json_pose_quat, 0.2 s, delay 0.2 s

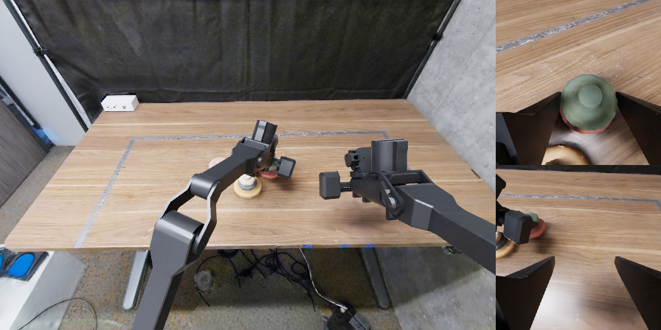R 414 -220 142, 76 6 -64, 8 -100 -1, 75. L 573 -38 49, 63 -30 -71, -44 -90 -1, 63. Camera 15 40 622, 69 -1 -72, -2 -100 -1
{"right": {"position": [0.414, -0.220, 0.142], "rotation": [0.020, -0.906, -0.032, -0.422], "gripper": 0.075}, "left": {"position": [0.573, -0.038, 0.049], "rotation": [0.081, 0.901, -0.212, 0.370], "gripper": 0.063}}

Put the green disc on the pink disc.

{"left": {"position": [0.572, 0.041, 0.060], "rotation": [0.012, 0.925, -0.037, 0.379], "gripper": 0.053}}
